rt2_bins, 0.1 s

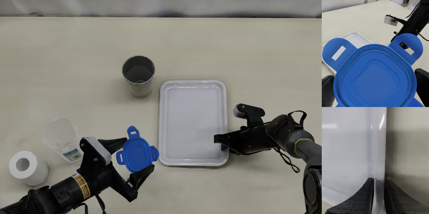R 292 -192 32, 9 42 -90, 0 -91 -42, 11. L 213 46 203, 57 -71 -41, -68 -69 24, 87. Camera 16 -19 994, 37 1 -93, 3 -100 0

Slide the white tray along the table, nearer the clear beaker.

0 120 130 128 128 128 127 255 124 128 134 119 126 126 100
